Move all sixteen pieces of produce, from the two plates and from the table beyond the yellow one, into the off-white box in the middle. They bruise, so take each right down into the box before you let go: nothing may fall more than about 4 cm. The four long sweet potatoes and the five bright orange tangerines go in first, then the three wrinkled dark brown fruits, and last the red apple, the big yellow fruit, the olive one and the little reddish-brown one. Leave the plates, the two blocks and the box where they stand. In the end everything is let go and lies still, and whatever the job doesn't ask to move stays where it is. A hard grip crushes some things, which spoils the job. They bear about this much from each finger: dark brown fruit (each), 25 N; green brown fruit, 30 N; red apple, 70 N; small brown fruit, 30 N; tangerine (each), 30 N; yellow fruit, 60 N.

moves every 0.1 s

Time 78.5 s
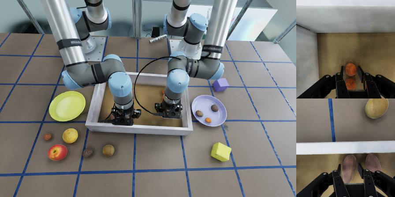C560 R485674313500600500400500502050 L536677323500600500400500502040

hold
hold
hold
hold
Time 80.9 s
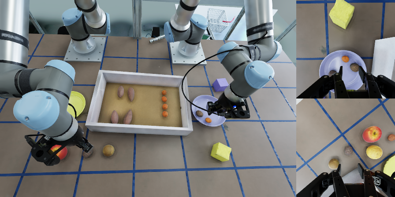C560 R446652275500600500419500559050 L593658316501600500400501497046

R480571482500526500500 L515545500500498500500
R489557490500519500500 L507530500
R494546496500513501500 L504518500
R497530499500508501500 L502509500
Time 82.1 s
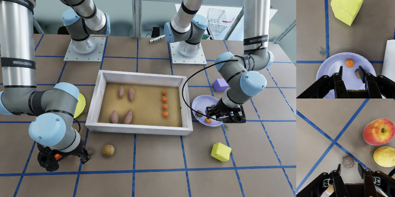C560 R442670271499600500433500574050 L596667316501600500400501496046

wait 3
L500508500
L500516500
L500525500
L500533500
L500530500
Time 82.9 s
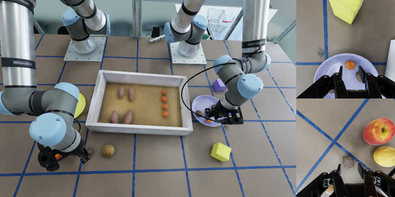C560 R442670271499600500433499574050 L596672316501600500400501496046

L499525500
L499518500
L499512500
L499507500500501500482
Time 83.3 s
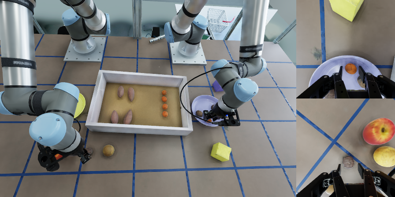C560 R442670271499600500433499574050 L596677316501600500400501496046

L499504500500501500482
L499502500500500500482
hold
L500492501500500500491
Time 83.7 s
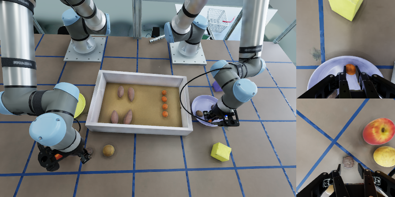C560 R442670271499600500433499574050 L596678316501600500400501496027

L500482501
L500463501
L500446500
L501445498
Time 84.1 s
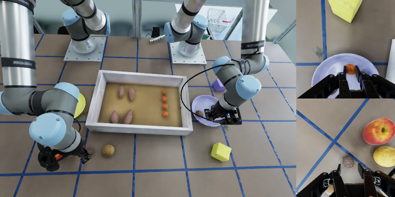C560 R442670271499600500433499574050 L595671316500600500400500496027

L501450499
L501463499
L501474499
L501484499
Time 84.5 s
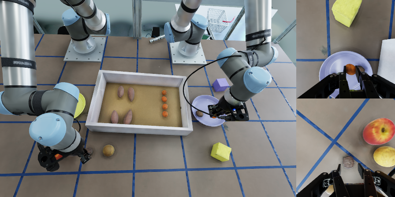C560 R442670271499600500433499574050 L595662316500600500400500496027

L501490499
L501493499
L501495499
L501496499
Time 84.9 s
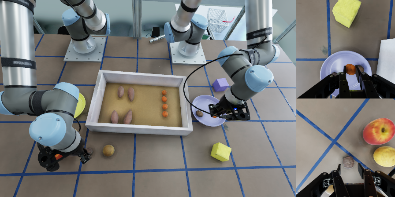C560 R442670271499600500433499574050 L595661316500600500400500496027

L501497499
L501498499
hold
hold
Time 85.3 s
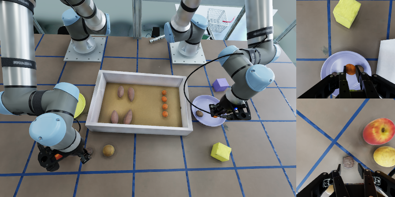C560 R442670271499600500433500574050 L595660316501600500400501496027

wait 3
R500507500500495500500 L500493501
R500513500500490500500 L500485501
R500521500500491500500 L487468500500501500500
R500529501501493500500 L473452498
R500528501501496500500 L445451497500502500500
